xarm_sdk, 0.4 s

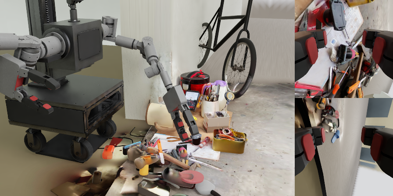R 171 -498 411, 93 2 -36, 36 2 93, 106. L 689 19 72, 52 -40 -76, 51 -57 65, 106. Camera 1026 -1619 904, -32 88 -34, 94 34 0
right.set_servo_cartesian([171.1, -497.5, 410.7, 111.2, 0.3, 91.6])
right.set_gripper_position(850)
left.set_servo_cartesian([689.2, 19.0, 72.1, 139.5, -5.5, 46.4])
left.set_gripper_position(850)

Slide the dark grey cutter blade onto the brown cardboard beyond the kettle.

left.set_servo_cartesian([681.5, 1.4, 59.1, 141.0, -5.9, 46.5])
